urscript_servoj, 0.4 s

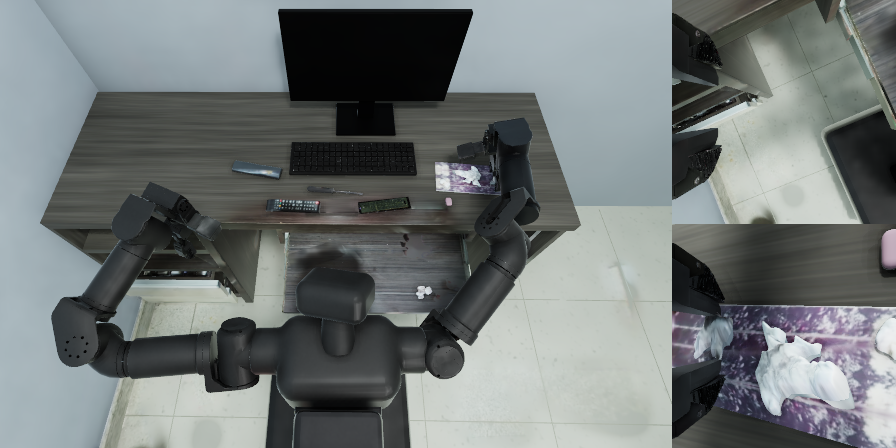R joints 55 -142 -31 -42 -29 -8 81, 571 -528 137, 0 -26 -97, 100 1 0, 45. L joints 134 82 158 -122 14 4 -104, 320 408 173, 0 0 -100, -91 42 0, 45. Camera -148 3 1159, 48 0 -88, 0 -100 0
servoj([0.9659, -2.4867, -0.5397, -0.7402, -0.5093, -0.1412, 1.4116]) # right
rq_move(117) # right
servoj([2.3375, 1.4283, 2.7560, -2.1258, 0.2471, 0.0772, -1.8093]) # left
rq_move(117) # left

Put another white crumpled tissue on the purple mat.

servoj([0.9702, -2.4804, -0.5356, -0.7665, -0.5091, -0.1199, 1.3893]) # right
rq_move(75) # right
rq_move(115) # left
